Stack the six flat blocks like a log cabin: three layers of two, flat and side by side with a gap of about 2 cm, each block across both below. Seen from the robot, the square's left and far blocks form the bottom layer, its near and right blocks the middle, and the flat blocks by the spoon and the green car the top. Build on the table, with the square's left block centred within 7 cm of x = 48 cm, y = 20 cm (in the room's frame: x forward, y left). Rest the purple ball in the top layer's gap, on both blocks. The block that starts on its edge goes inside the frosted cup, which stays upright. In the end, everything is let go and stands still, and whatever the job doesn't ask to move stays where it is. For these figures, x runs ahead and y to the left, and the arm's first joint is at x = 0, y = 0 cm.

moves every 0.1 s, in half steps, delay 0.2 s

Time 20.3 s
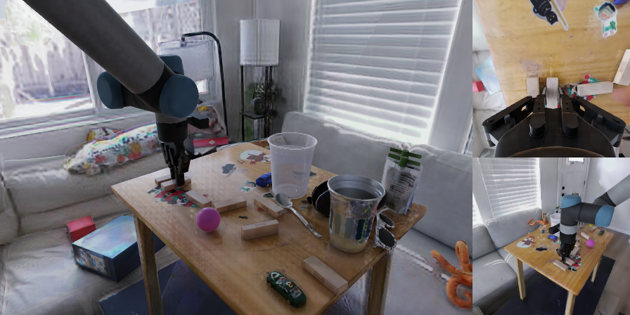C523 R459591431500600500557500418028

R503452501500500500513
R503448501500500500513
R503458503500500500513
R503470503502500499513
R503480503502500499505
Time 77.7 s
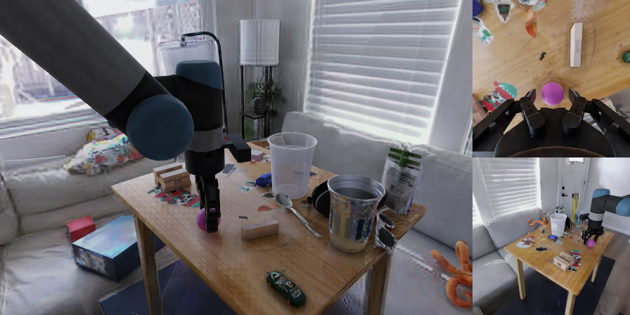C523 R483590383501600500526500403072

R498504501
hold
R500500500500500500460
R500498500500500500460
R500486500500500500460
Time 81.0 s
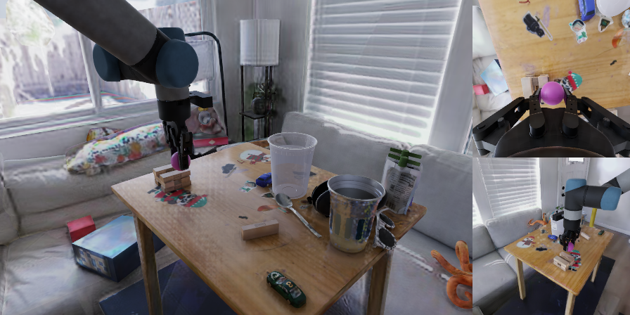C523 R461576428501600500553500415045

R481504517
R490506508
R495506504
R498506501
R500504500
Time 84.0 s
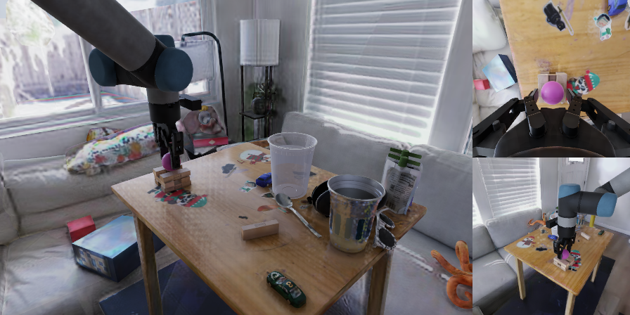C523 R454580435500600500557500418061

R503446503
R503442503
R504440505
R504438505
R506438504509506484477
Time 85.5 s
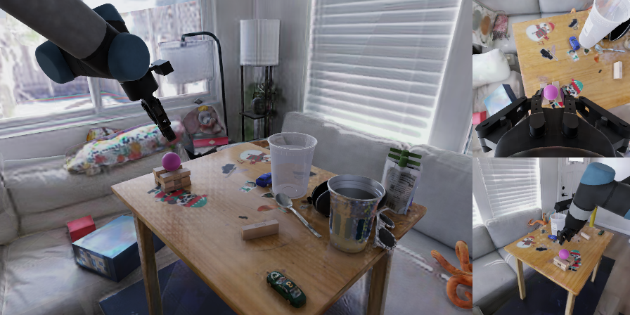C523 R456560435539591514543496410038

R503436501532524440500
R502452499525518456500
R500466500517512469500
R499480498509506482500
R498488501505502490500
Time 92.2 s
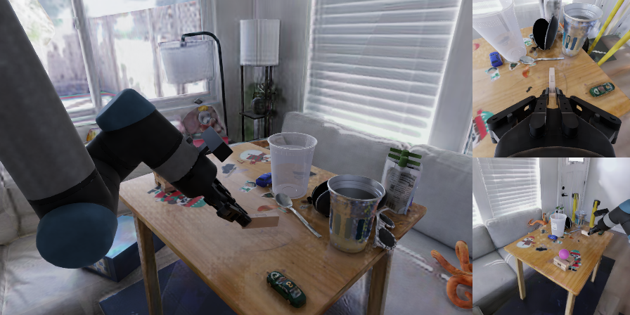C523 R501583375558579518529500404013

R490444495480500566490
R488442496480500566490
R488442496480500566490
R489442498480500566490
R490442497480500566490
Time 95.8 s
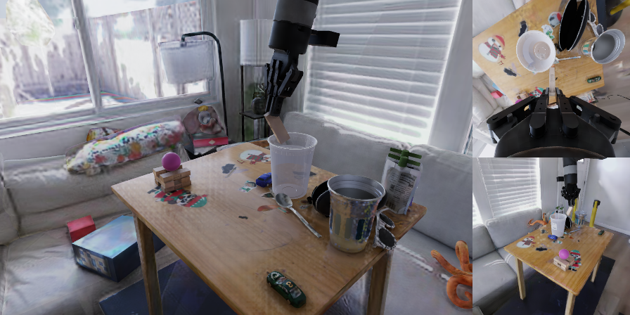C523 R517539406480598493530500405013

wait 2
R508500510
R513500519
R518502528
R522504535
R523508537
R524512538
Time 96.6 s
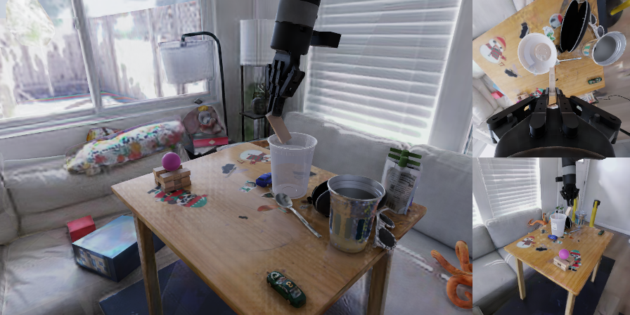C523 R518539407480598493530500405013

R523516537
R523520537
R520524535
R520526533
R519530530
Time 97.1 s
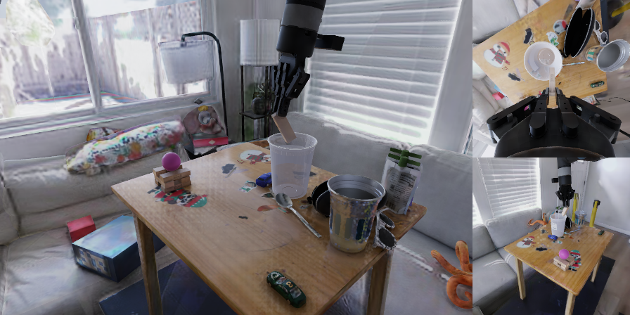C523 R522541413480598493530500405013

R518534528
R515536525
R514538523
R511540520
R510542518
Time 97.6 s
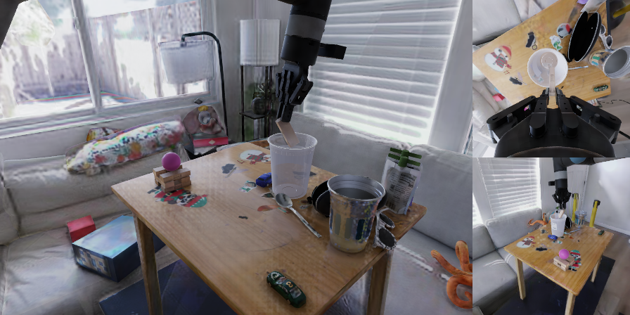C523 R525546417480598493530500405013

R510544516
R509546514
R506548511
R503550509
R502550506
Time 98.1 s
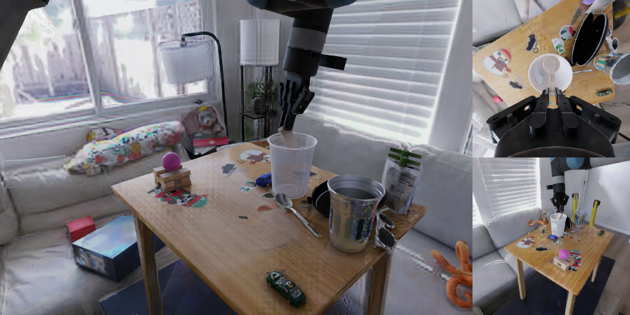C523 R527552420480598494530500405013

R499552504
R499552503
R499552503
R498552501
R498552501
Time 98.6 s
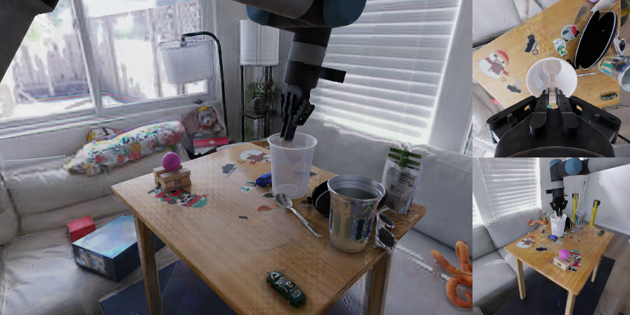C523 R528558421480598494530500405013

R498552501
R496552499
R496552499
R496552499
R496546499
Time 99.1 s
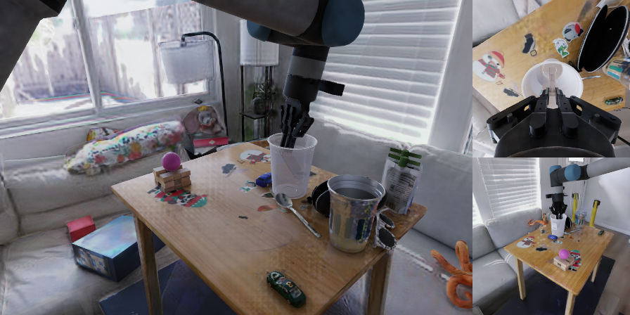C523 R528566421480598494530500405013

R496538499
R496528499
R496522499
R496516499500500500514
R496512499500500500510
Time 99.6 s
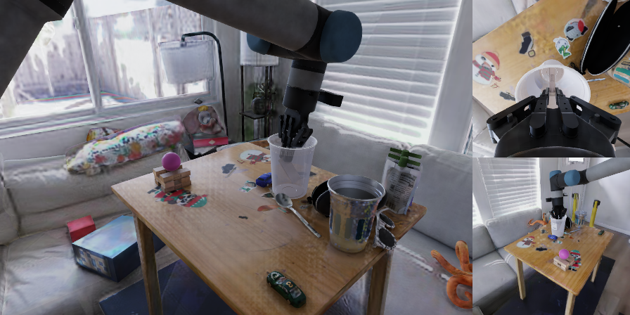C523 R528571421480598494530500405013

R496508499500500500510
R496506499500500500510
R496492499501500502507
R497480499
R497466499
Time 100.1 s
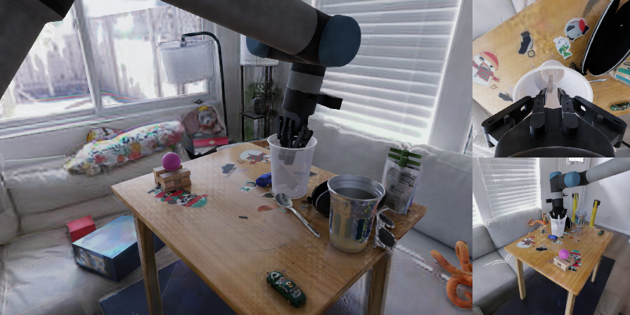C523 R528573421481598494530500405024

R499454498
R502446499
R502440499
R504438499
R504438499
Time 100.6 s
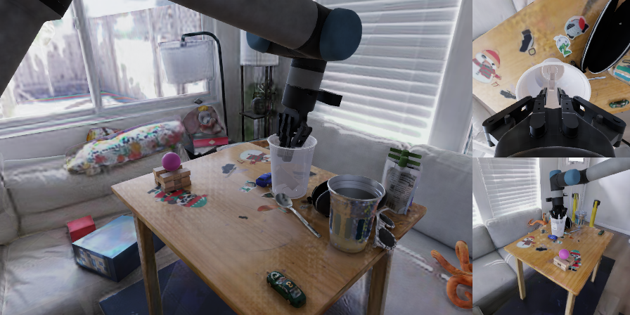C523 R527570421479598494530500405023

R504436499
R504436499
R504436499
R504436499
R504436499501500497540
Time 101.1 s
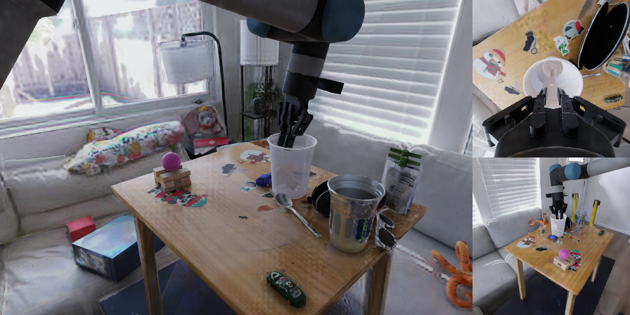C523 R527563421479598493530500405023

R504434499501500497540
R504434499501500497540
R504434499499500498540
R504446499499500498540
R504458499499500498536
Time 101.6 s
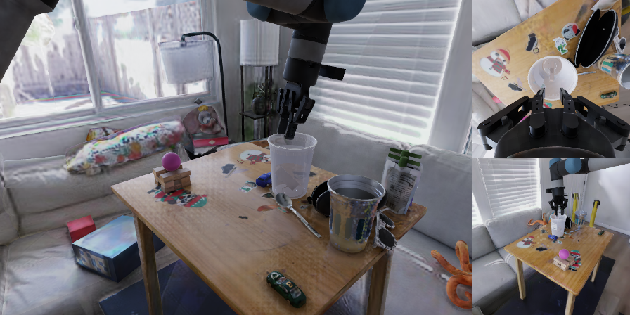C523 R527555421479598494530500405041

R502470499501500497522
R502478499501500497522
R502484499501500497515
R502490499
R502496499
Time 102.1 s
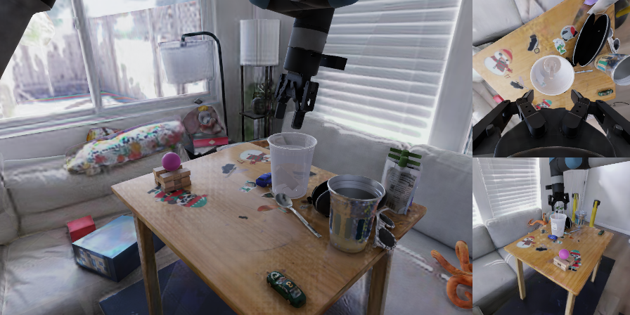C523 R527550421479598493530500405082

hold
hold
R500504500
R500504500
R499504498
R499504498
R499504498
R497504499
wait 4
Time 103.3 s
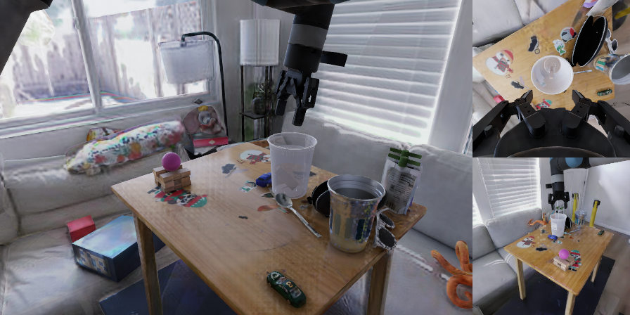C523 R527549421480598494530500405085

hold
hold
hold
hold
hold
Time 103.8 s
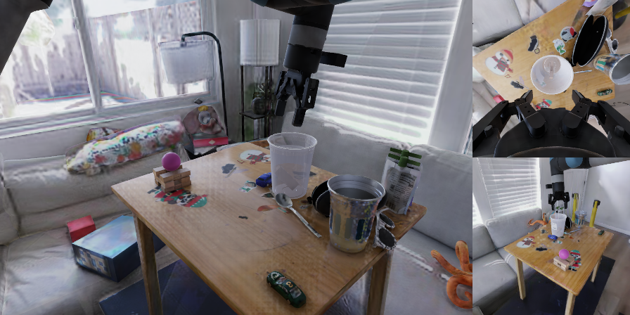C523 R527550421480598494530500405085

hold
hold
hold
hold
hold
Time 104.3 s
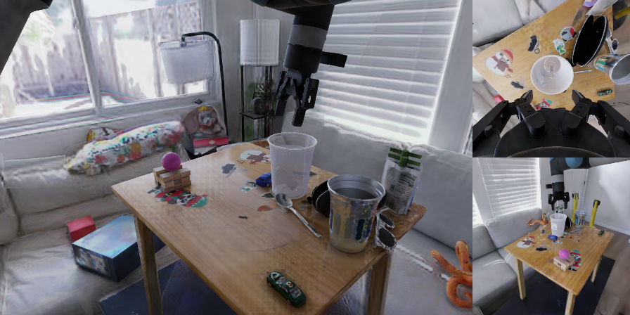C523 R527550421480598494530500405085

hold
hold
hold
hold
hold
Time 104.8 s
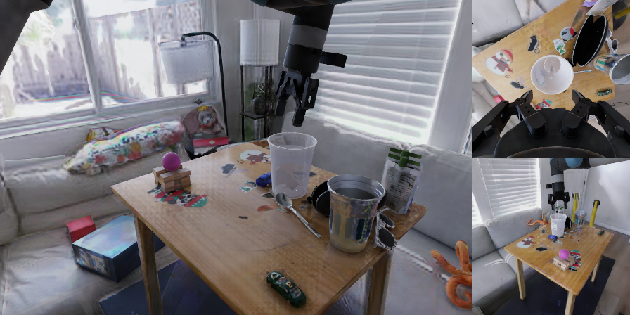C523 R527550421480598494530500405085

done
